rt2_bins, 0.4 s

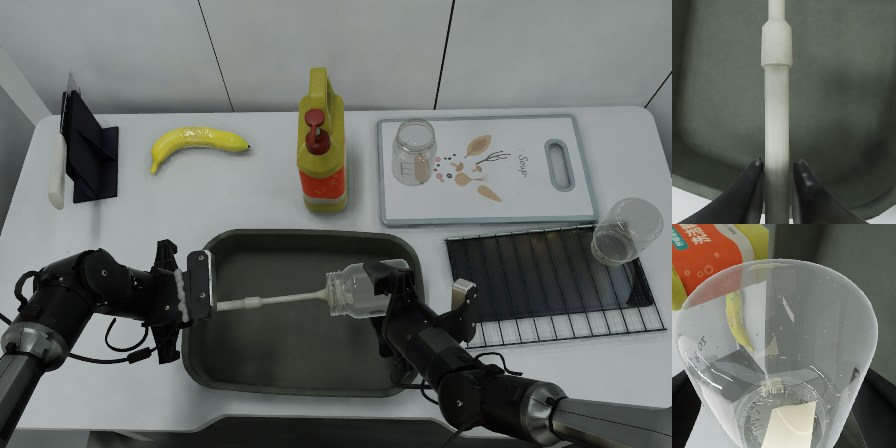R 265 -9 137, 71 49 -51, -55 -8 -83, 76. L 240 229 136, 19 -31 -93, -98 -14 -16, 15. Camera -5 0 869, 46 6 -89, 3 -100 -5

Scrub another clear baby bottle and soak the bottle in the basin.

0 128 128 128 128 128 128 116 130 114 128 128 128 128 255
